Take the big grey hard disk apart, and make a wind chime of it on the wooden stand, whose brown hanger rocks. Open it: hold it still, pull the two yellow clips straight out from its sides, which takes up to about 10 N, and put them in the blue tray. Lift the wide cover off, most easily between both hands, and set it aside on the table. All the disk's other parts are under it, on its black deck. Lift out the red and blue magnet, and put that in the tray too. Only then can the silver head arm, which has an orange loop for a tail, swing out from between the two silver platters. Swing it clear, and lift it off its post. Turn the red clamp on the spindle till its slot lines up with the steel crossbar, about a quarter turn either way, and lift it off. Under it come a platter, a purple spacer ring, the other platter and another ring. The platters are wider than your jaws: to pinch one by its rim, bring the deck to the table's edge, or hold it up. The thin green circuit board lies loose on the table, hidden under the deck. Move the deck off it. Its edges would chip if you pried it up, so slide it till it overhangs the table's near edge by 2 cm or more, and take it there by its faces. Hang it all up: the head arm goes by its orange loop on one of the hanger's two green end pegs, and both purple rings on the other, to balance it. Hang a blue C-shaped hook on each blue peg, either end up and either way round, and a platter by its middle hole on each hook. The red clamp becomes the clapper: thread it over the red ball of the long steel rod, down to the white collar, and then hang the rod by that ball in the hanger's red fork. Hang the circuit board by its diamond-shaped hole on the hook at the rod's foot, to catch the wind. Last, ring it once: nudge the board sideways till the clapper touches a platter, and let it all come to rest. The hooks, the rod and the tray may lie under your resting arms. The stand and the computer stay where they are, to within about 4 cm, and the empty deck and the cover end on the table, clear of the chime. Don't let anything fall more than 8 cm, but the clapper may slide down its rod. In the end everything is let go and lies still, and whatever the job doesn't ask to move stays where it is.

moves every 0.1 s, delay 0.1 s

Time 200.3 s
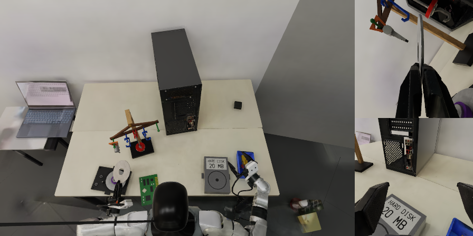C558 R563743346448508585585495553081e568736265 L426751323509471595553582520003e409723268

L519480508507502477498e502514487
L518481507507502477498e503517484
L516479508508502478498
L517477510509503478498
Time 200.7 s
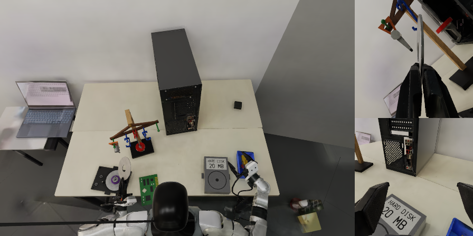C558 R563743346448508585585495553081e568736265 L431746325501462593573564526003e410727264

L515481508507503478498
L513482507507502477498e509525488
L512484506507502477498e511528486
L510482506508502477498
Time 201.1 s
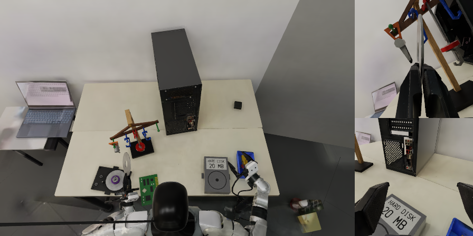C558 R563743346448508585585495553081e568736265 L435741328489457590587540530003e412734263

L509483505508503479498
L508485504508503478498
L506487503507503477498
L506488503507503477498e514523498
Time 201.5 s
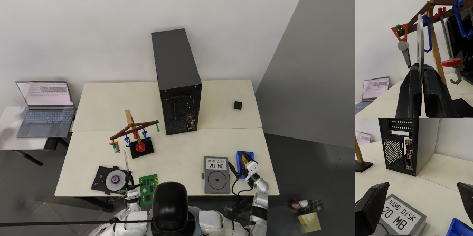C558 R563743346448508585585495553081e568736265 L436737330478454586594515531003e416742261

L505491501505502485498e511517496
L504492500504502493498
L504492500503502498498
L503493499503502498498
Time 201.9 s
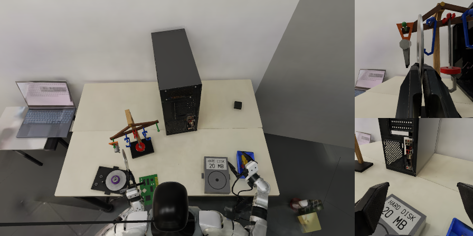C558 R563743346448508585585495553081e568736265 L436737331473456586595502532003e418746261

L503493499503502498498
L504493499503502499498
L503494499
L502496499
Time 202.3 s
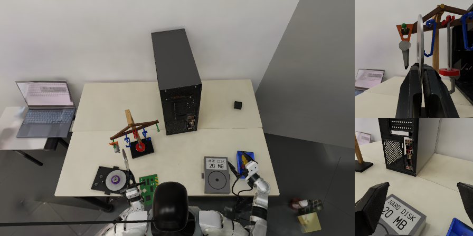C558 R563743346448508585585495553081e568736265 L437736330473455585595501531003e418746261

L501498500
hold
hold
hold
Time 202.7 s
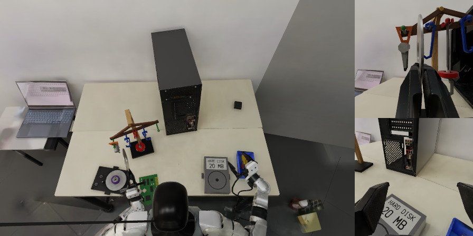C558 R563743346448508585585495553081e568736265 L437735330473454585595500530003e418746261

hold
hold
L498501508
L495501515
L492502522
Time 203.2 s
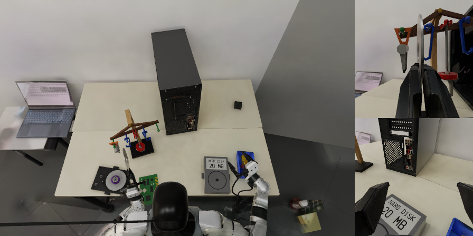C558 R563743346448508585585495553081e568736265 L437735333474453584596501529003e418747263

L490504524
L489503525
L489504525498498499498
L489503525
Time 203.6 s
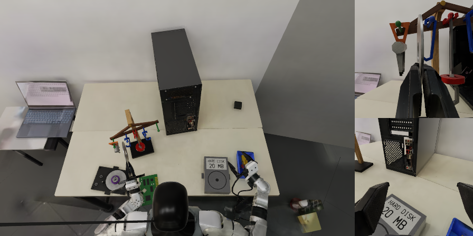C558 R563743346448508585585495553081e568736265 L435735340475453585596501529003e418748268

L489503526
L491503517
L493502508
L500501503
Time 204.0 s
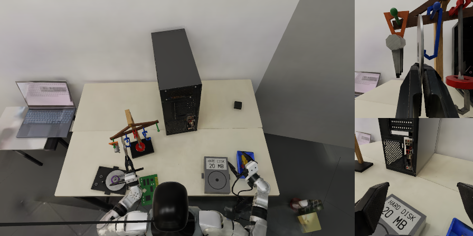C558 R563743346448508585585495553081e568736265 L433736347474454585595501530003e419750273

L504500503
L507500503
L510500503
L511499503
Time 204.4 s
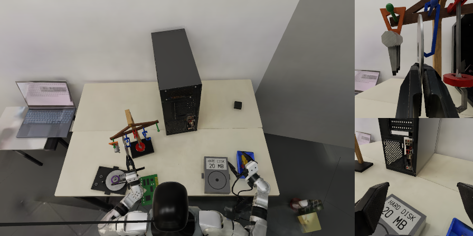C558 R563743346448508585585495553081e568736265 L435737348473455585595500530003e420751274

L511499503
L507499502
L503498501
L501501500
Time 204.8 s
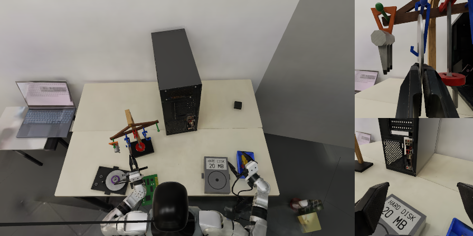C558 R563743346448508585585495553081e568736265 L438737349473455585595501530003e421752275

L500504500e505505498
L500506500
L499506500
L499506500
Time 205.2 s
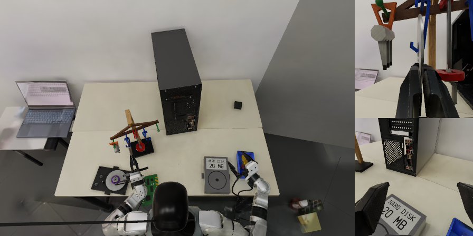C558 R563743346448508585585495553081e568736265 L438739349473455585595500530003e423754275

L499507500
L499505500
L500502500
hold
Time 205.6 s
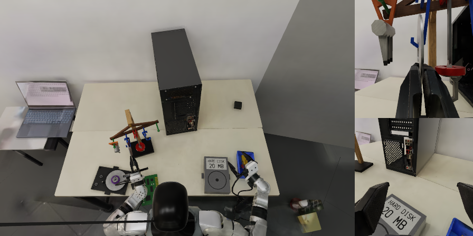C558 R563743346448508585585495553081e568736265 L438741349473455585595500531003e423755274

hold
L500500501500500500520
L499500500500500500520
L499500500500500500514
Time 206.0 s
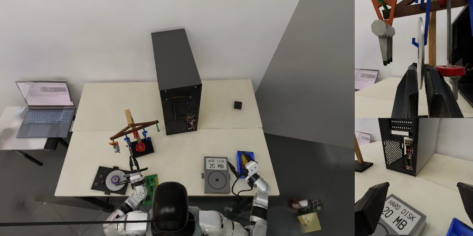C558 R563743346448508585585495553081e568736265 L438741349473454585595500530020e423755274

hold
hold
hold
hold
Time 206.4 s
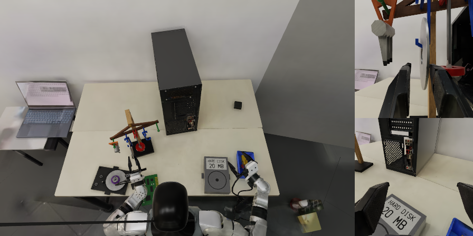C558 R563743346448508585585495553081e568736265 L438741349473454585595500530021e423755274

L504504487
L508508473
L506511469494503500500
L500511474489506499500
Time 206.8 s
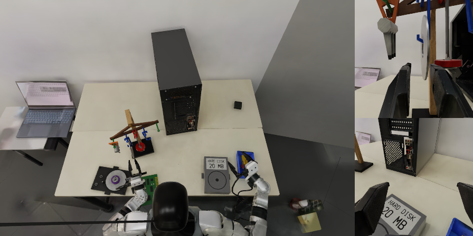C558 R563743346448508585585495553081e568736265 L439744342474457587595502530021e422752269

L491512483484509498500
L486513489482509497500
L483513493481508497512
L482513493480508496512
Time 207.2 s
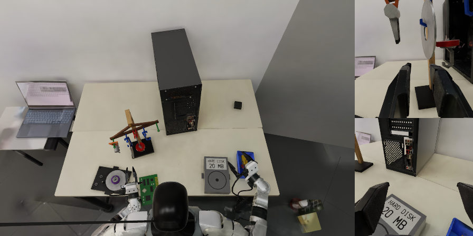C558 R563743346448508585585495553081e568736265 L434749336484478596598510519027e415740263

L481514493480508496533
L480514493480507496528
L479514493480507497516
L478514493480506498500
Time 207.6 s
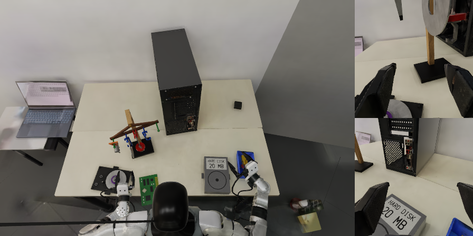C558 R563743346448508585585495553081e568736265 L428755333496505600599512503060e410723266

L477514493480505498500e501459525
L476513494481505498500e506464536
L476511495482505498500
L473511494482505499500
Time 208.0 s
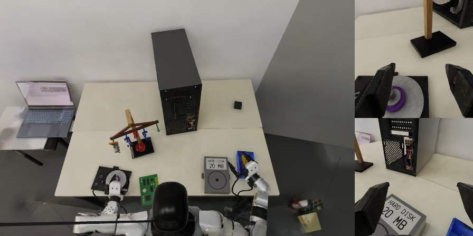C558 R563743346448508585585495553081e568736265 L423759331509530595599510488060e411709276

L469517488480503500500
L468516489480503502500
L474511491487500503500
L475511490487500503500
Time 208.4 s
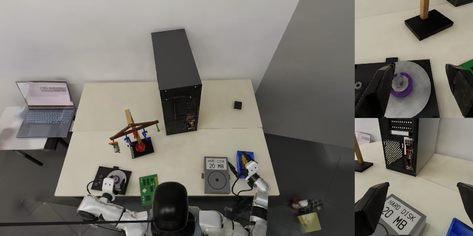C558 R563743346448508585585495553081e568736265 L417764329517549586598505478060e415703286

L478513489486502502500
L476513490485502503500
L481510491489500503500e499494491
L483508492491500503500e499495491
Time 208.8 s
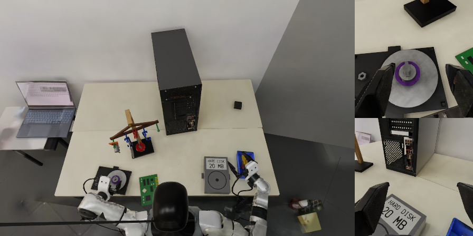C558 R563743346448508585585495553081e568736265 L413766328520559578597502474060e416701287

L485510489490501503500
L484512488489502503500
L484508492491502503500
L484506495492501503500
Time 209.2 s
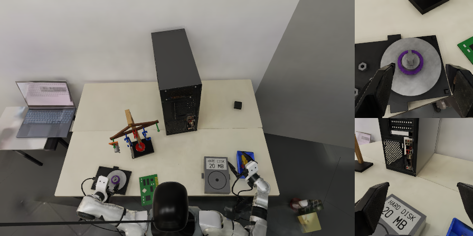C558 R563743346448508585585495553081e568736265 L411769325523566572595499470060e416700285

L485505496492500503500e498498491
L487503498495500503500e498499491
L489505494496500503500
L489507490495498503500
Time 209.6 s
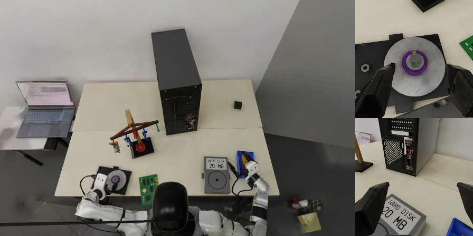C558 R563743346448508585585495553081e568736265 L409770326524570567595497468060e416700283

L491502495498499502500
L491502496498499503500
L491501497499499503500
L494501498
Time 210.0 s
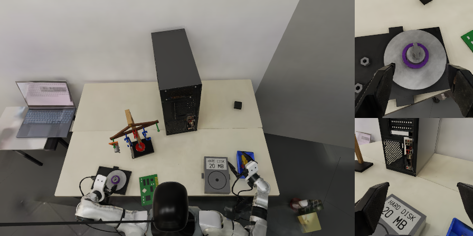C558 R563743346448508585585495553081e568736265 L408770325524571566595498468060e416700283

L496500499
L498500499
hold
hold
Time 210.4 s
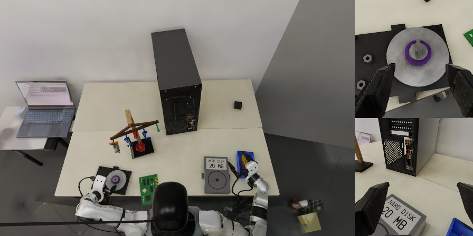C558 R563743346448508585585495553081e568736265 L408771324523572566595498469060e415700283

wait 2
L502508508500500501500
L504517515501501503500
L506519517
L506515516501502502500
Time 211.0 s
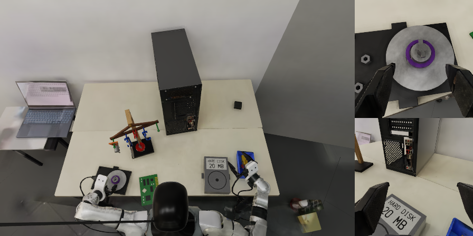C558 R563743346448508585585495553081e568736265 L408776327521572566595500469060e413704281

L505512515
L505512514
L503506511
L502500508
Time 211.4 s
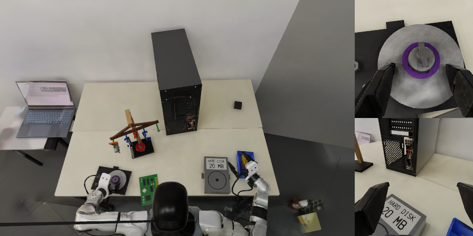C558 R563743346448508585585495553081e568736265 L409780330521572566595500469060e411709277

L502497505501502501460
L502497505501501500460
L502497505502501500460
L502497505502501500460
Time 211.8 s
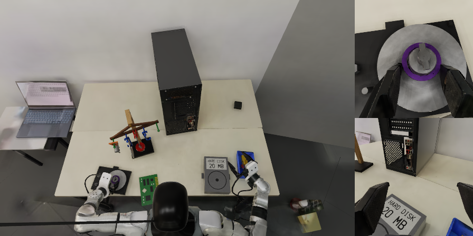C558 R563743346448508585585495553081e568736265 L409781330521573565595501468043e410711276

L502497504502501500460
L502497504501501500460
L501491503
L501484502
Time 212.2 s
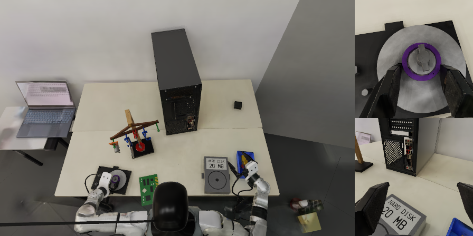C558 R563743346448508585585495553081e568736265 L410780331521573565594502467043e411709277

L501480502
L501481500502498498490
L500483497500497497490e508484504
L499483497500497498490e507485499
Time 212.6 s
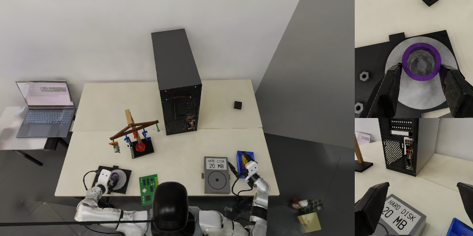C558 R563743346448508585585495553081e568736265 L410772333522571567594503466043e414703282

L497493493498497499490
L495506487495497499490
L498505493497498499490
L498502496
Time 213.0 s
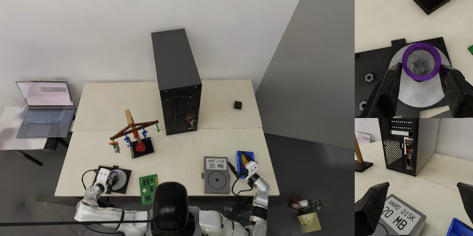C558 R563743346448508585585495553081e568736265 L410769333522571567594502467043e415700281

L498502496
L498502496
L499501498
L499501499
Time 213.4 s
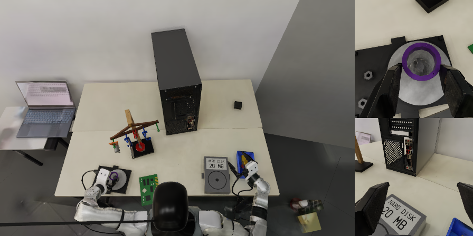C558 R563743346448508585585495553081e568736265 L410770332521572566595502468043e415700281

hold
hold
L500491499504502499490
L500482500508504498490
L500477502515505496490
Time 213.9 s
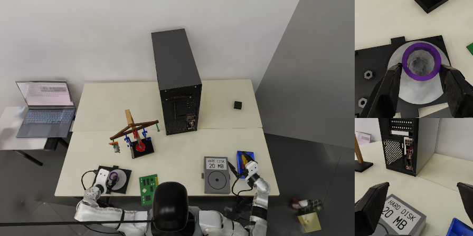C558 R563743346448508585585495553081e568736265 L410767332523569568594502466043e415700281

L501479502519506495490
L503477502521506495490
L506475502521506495490
L510470503522505494490e495508491
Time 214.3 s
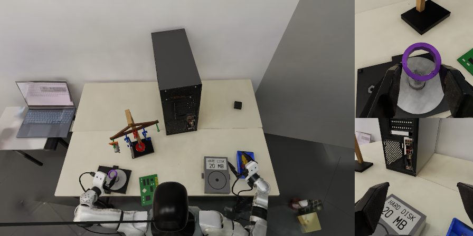C558 R563743346448508585585495553081e568736265 L411761332532553579592502461043e414702279

L512468503522504493490
L517467501521502493490
L520469498519501492490
L526462502521500491490
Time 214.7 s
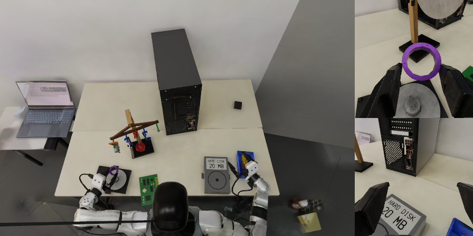C558 R563743346448508585585495553081e568736265 L417749333540525588590505458043e413704277

L528458503521499491490
L534456504521497491490
L538455504521497490490
L544454505521497490490e500500495
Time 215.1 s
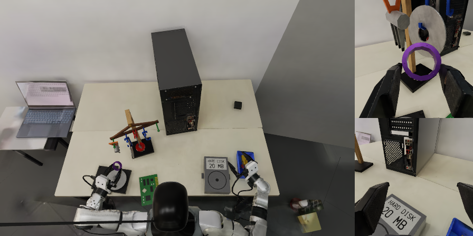C558 R563743346448508585585495553081e568736265 L424737335536502593593506464043e413703277

L547453506521496490490e498502493
L549462505518495492490
L547474504513492493490
L547472507515490495490
